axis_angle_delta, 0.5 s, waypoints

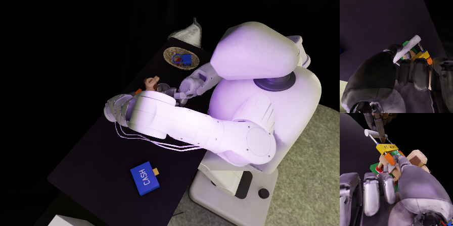R 451 50 133, 75 66 -4, 18 -14 97, 31, tips -48 -74 200, -46 -113 199, -25 -77 96, -5 -81 91, 14 -87 80. L 524 172 135, 47 2 -88, 4 -100 0, 16, tips -40 83 193, -40 107 193, -22 72 103, -2 75 100, 16 82 87. Camera 62 534 1045, 27 -43 -86, -85 -53 0

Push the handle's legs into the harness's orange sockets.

right position: -0.5 -0.5 0.0; rotation: -0.07 0.61 -0.79 0.1; gripper: 3.3; thumb: 0.0 0.0 0.0; middle: 0.0 0.0 0.0; ring: 0.0 0.0 0.0
left position: 0.1 0.0 -0.4; rotation: -0.97 0.22 -0.04 2.1; gripper: 0.0; thumb: 0.0 0.0 0.0; index: 0.0 0.0 0.0
